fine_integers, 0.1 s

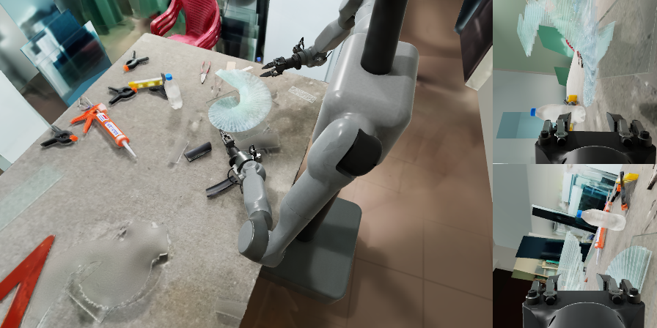R 419 -408 165, 66 75 1, 18 -14 -97, 54. L 471 -49 78, 74 -64 -21, -23 5 -97, 55. Camera 67 662 1097, 20 -50 -84, -93 -38 0
41936,-40758,16515,-15594,3895,-7443,5423,47141,-4919,7804,-10045,18919,-16155,5482

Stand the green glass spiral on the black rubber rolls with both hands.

41937,-40741,16505,-15588,3890,-7443,5562,47076,-5091,7740,-10043,18930,-16164,5566
